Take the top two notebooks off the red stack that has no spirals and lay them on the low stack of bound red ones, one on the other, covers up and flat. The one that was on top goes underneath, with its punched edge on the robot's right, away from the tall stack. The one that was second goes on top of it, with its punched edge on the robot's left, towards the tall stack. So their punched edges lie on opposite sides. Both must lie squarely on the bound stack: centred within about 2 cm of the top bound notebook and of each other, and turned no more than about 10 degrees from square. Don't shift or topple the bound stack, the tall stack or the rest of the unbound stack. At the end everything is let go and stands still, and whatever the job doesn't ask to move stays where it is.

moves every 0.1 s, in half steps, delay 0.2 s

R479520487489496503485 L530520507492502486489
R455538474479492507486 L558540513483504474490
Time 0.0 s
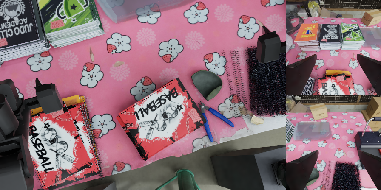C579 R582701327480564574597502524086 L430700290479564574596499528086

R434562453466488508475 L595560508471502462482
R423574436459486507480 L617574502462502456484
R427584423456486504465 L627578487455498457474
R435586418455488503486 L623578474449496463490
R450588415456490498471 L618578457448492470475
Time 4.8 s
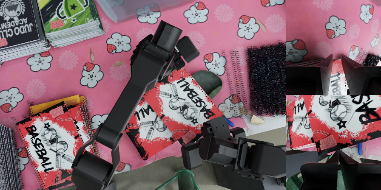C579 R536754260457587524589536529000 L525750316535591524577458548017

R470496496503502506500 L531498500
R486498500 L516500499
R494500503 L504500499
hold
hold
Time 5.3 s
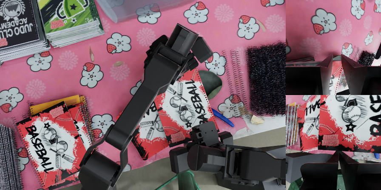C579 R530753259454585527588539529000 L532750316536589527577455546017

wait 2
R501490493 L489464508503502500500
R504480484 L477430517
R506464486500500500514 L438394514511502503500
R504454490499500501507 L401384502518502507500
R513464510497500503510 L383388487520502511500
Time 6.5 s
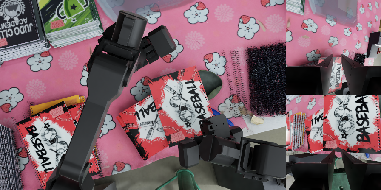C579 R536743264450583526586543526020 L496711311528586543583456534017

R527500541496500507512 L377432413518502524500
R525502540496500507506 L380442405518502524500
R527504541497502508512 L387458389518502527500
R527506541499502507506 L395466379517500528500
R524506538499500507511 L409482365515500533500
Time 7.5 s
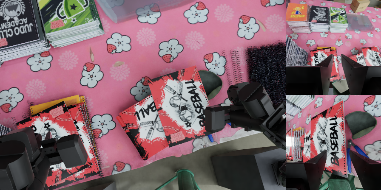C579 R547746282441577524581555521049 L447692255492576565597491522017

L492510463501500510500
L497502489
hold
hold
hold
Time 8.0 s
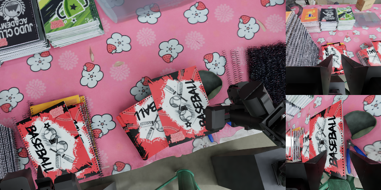C579 R547747283441577524581555521049 L445693244484572567597500523017

R487516504
R473530510500498500500
R467534510
R470530510
R482514504499500501493
R493498501499500501493
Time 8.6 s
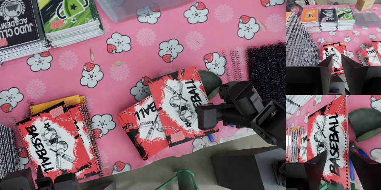C579 R541753284440577523580555523048 L445693244485572567597500523017

R497474500499500507484
R499460499497500511488
R496446499496500516482
R493446496494500514489
R484442496494500517486
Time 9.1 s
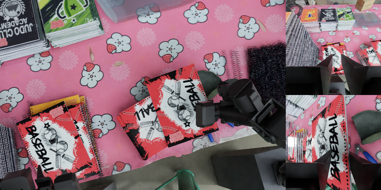C579 R540745284434572522576562520023 L445693244485572567597500523017

R482444493494500517492
R477450491496500516492
R476454493496500513500
R480470494497500508491
R487480496499500507494
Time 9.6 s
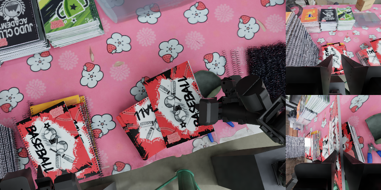C579 R535733283426564519567572518005 L445693244485572567597500523017

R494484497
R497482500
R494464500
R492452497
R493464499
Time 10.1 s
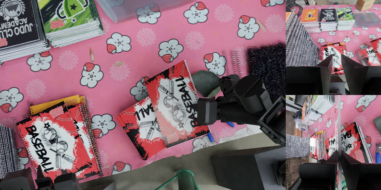C579 R533727282425563519566573517003 L445693244485572567597500523017

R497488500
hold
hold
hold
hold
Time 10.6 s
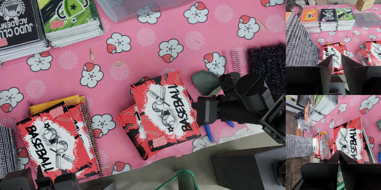C579 R532724282424563519565574517000 L445693244485572567597500523017

R507504501500500497514 L514508528494502491500
R513508501501500496506 L524516555487504482500
R518512504501502496507 L546530584476506473500
R521516504501500496500 L560536595470506470500
R523520503501500493510 L580548592468508473500
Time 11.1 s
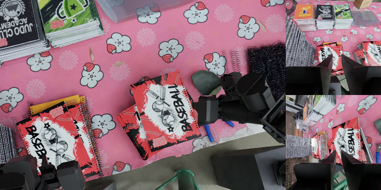C579 R535725283426565519567572517005 L451697256497581559598490519017

R521520502501500493500 L583556581468504476500
R521522502501500493508 L590564566468502479500
R521520504503500494506 L592572556466500483500
R520520503504500493509 L593580540468500487500
R518522502503500494505 L592584530469500491500
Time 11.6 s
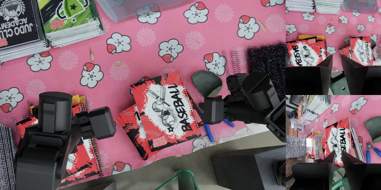C579 R540730283430568520571568518017 L470711274513593535595479522017

R517524500501500493509 L589592516469500494500
R517526503501500493505 L586598508470500496500
R516524502504500493509 L578596499475498497500
R514528500501500493505 L568592495477498500500
R513528501501500493509 L550570493483498503500
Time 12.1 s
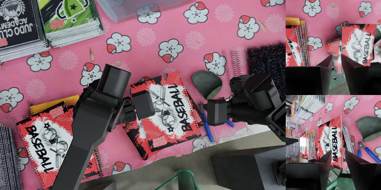C579 R544736284433572521575564519029 L491734278517598511594480528017

R513526501503502492505 L537552492489500503500
R511526500504500493509 L518538496
R510528499503500494505 L507536499
R507528499501500493508 L504528501
R504524499501500493500 L504522501
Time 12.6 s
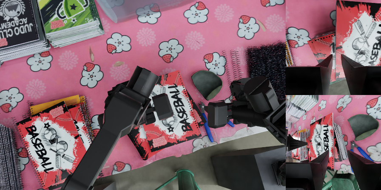C579 R547743283438575523579558521044 L499748276516599502594484530017

R503518500501500496505 L516510504
R503514500 L524504507
R501508499 L538500510
L545500514
L548500514
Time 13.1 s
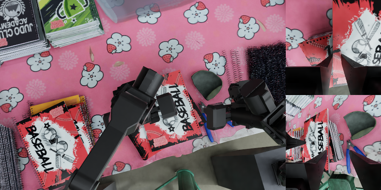C579 R548747283440577523580556521049 L504750278515599503594485530017

L547500513
L534498512
L521500507
L500466506
L486430506504500499500
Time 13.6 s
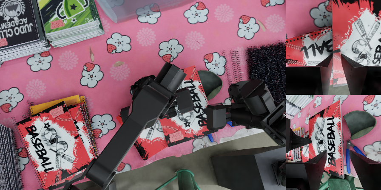C579 R548747283440577523580556521049 L514750281515599503594485530017

L446398511514500497500
L407388511521500496500
L387388508528500497500
L383392498530502502500
L380402481531502506500
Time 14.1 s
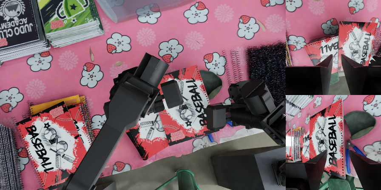C579 R548747283440577523580556521049 L499727284518597515594478528017

L376406468532500507500
L374418450534498512500
L376426437535498516500
L383440416535496521500
L387448400535494527500
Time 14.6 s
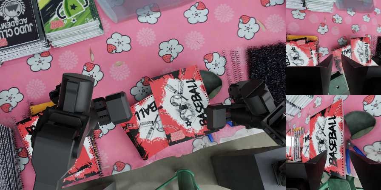C579 R548747283440577523580556521049 L465702272510589545596479520017

L406462391531494531500
L419472389530492533500
L448484411521494527500
L466492432513494521500
L486496466506498511500
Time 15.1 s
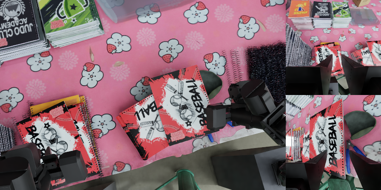C579 R548747283440577523580556521049 L446693247488574566598497521017

L494500489
hold
hold
R486514506501502499500
R473530510
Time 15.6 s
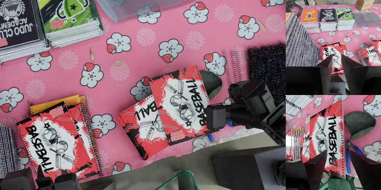C579 R547747283440577523580556521049 L445693244485572567598500522017

R465534510
R466532508
R479512504499500501493
R494498500497500503493
R501476501497500508484
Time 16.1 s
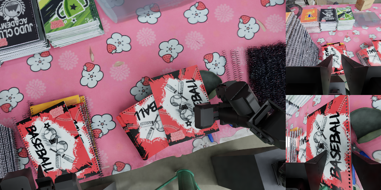C579 R541753285441577524580556521046 L445693244485572567598500522017

R500464500497500511488
R499474499497500508493
R500494497
hold
hold
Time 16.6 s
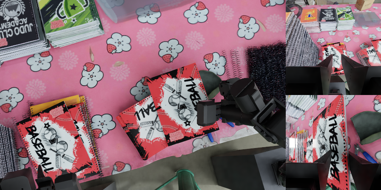C579 R541748285437574523577560519030 L445693244485572567598500522017

hold
R497476497499500507489
R494452497496500513489
R486442494494500517485
R480446494494500517492
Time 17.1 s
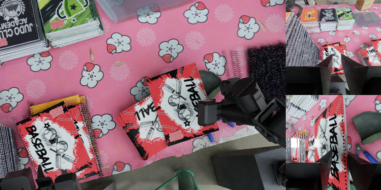C579 R540743285433571523574564518019 L445693244485572567598500522017

R477450494496500516492
R476458493496500516500
R482470493497500511491
R487482496497500506494
R494484500
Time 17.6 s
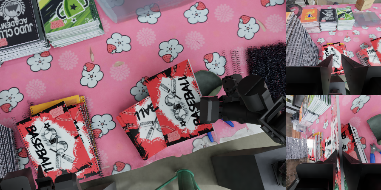C579 R535732284425563520566574515004 L445693244485572567598500522017

R499482499
R496466499
R490450499
R493466499
R497488500
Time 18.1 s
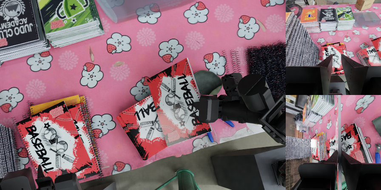C579 R533725283424562520565574515003 L445693244485572567598500522017

hold
hold
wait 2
R472496491500498503497
R444494486499496504498
R411492475499494507497
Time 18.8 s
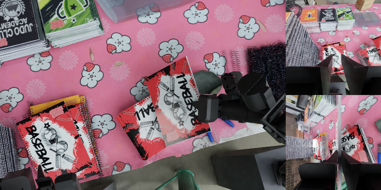C579 R531724283424562519565574515003 L445693244485572567598500522017

R393490471499492507498
R383492467497492506498
R383494470497492506498
R383496470499492507498
R384498468497492508498
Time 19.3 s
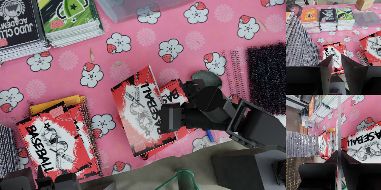C579 R502724275420559513560578519003 L445693244485572567598500522017

R384498468497492508498
R384500468496492507498
R383502470499492507498
R384504468499492507498
R393506471497492506498
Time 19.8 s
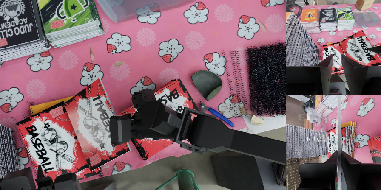C579 R473725268416554506554581521003 L445693244485572567598500522017

R398508471497492506498
R422504478499494504498
R444504486499496504498
R472500494
R492498497
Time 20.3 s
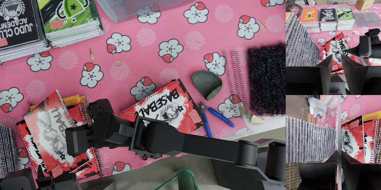C579 R453728262414552501550583522003 L445693244485572567598500522017

hold
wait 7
R496518493
R493538487
R493538490
R493526493
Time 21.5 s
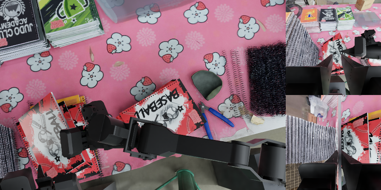C579 R452731261414551500549584522003 L445693244485572567598500522017

R493510499501502499519
R494504497503502497519
R496508499506500489533
R497512500509500483514
R497522500511500477521
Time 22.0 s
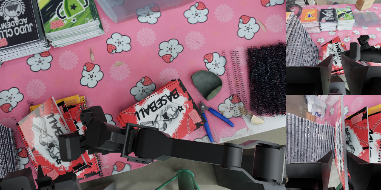C579 R450734260415553502552582523030 L445693244485572567598500522017

R499530499513500476510
R501542499516500470506
R503550503519500465500
R503546503517500469500
R501542501516500473500
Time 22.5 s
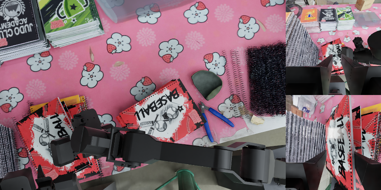C579 R451743260432573510571562533051 L445693244485572567598500522017

R511526506507500484500
R521510510503500494500
R532504519
R537502520
R542484523
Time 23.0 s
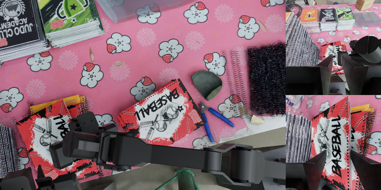C579 R454747262439578514576554536051 L445693244485572567598500522017

R544468521
R525474514
R508494506
R501506499
R501504499
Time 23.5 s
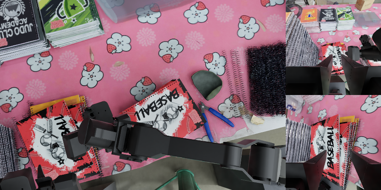C579 R461742266438577514576554536051 L445693244485572567598500522017

hold
R501504501
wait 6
R521496527501500496495
R542492554503502492495
R572490587506504486490 L520514526494500486500
R591484601507504484495 L538528550487500473500
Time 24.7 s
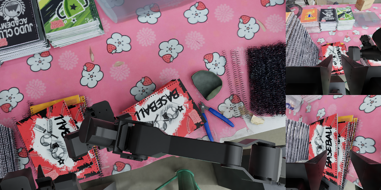C579 R466742270441579514578552536043 L445693244485572567598500522017

R607488602507506482488 L569550570476500462500
R611488595504506482500 L587562574469498457500
R618492583502504482487 L607574560463496460500
R624496577500502480495 L611578544461492466500
R630500566499504482487 L613584520461494477500
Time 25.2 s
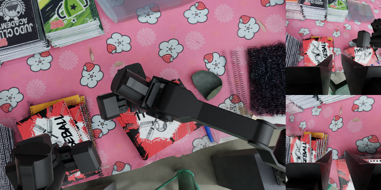C579 R492738294454586519586538535025 L462706260508587549593476527017

R634504556499504482495 L610590506462490481500
R637510545497504483490 L605598486463490488500
R641516538494504483500 L599604475463490494500
R636524521492502486493 L584602465467490498500
R626528511493502487500 L571598461473490501500
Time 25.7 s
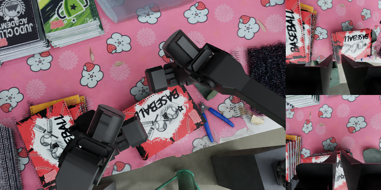C579 R529739308469593517592525530000 L490732259516597519586477545017

R593528501494502491500 L550576468480492503500
R566522499494502494500 L534556475486496503500
R531510497 L514528489493498501500
R510502499 L504510496
hold
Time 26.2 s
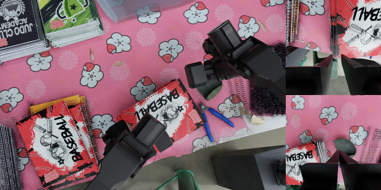C579 R547744309474596513593522528000 L500746253514599507585485551017

hold
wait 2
R494510506 L503516503
R487520510 L506532506
R480534514 L507532504
R474538517500498500500 L506524503
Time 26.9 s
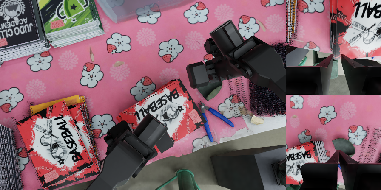C579 R546745309473596513593522529000 L500749254514599507585485551017

R472540517 L518512507
R476538515 L531504511
R482528513 L551498514
R487520510 L566498516
R494510506 L568498515
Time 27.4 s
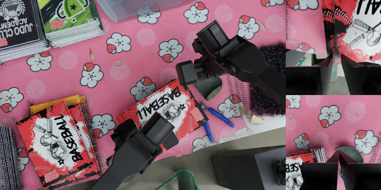C579 R540755312473596512593522530000 L506752256513599507585485551017

R497502503 L561498516
L534498509
L511500503
hold
hold
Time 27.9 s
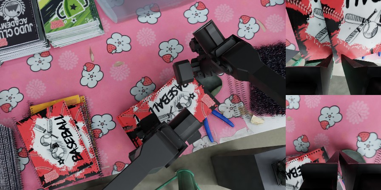C579 R539756313473595512593522530000 L518752258513599507585485551017

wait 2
R494500491497498500500 L503498503503500497500
R485500482494496500500 L506498506503500494500
R480498491489496503500 L518498502
R483500506484498501500 L528500497
R473496515482496504500 L552498499
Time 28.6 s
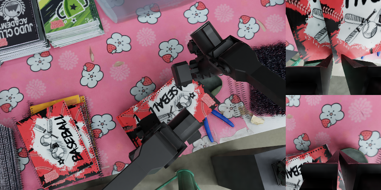C579 R538756312474596509593523530000 L518752259515599507585483551018

R465494518482494504500 L565496500
R459494515482494504500 L572496505
R458494511483494503500 L571496509
R452494503486494503500 L564496513511500492500
R445496495487496501500 L558498513520500483500
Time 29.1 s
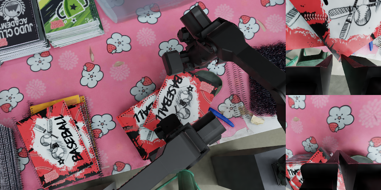C579 R529755316471595493591530528000 L534752259515598508585483550018

R443494488487496501500 L551500517527500476500
R446494483487496501500 L551498520531502472500
R451494479490496501500 L542498526523502480500
R456496479491498503500 L539496529513500490500
R466498480493498501500 L530494524507500496500
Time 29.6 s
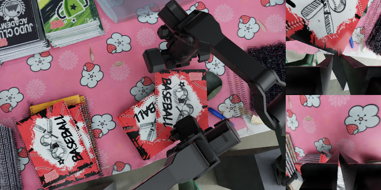C579 R515754313470594482590534528000 L548752264533590528579457543018

R477498483494498500500 L520498517506500497500
R489500491 L510500510
R497500497 L504500504
hold
hold
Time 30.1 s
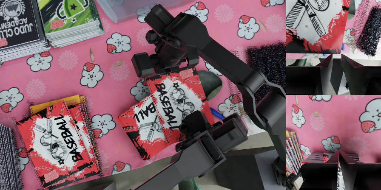C579 R511754310470593479589535528000 L552752267535589531579455542018

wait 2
R497484508500500500514 L480484472
R493472518500500500505 L461470443
R506458509504502504507 L424450449503502503500
R518454493506504506500 L394438470507502504500
R534472475510508510513 L371432498511502506500
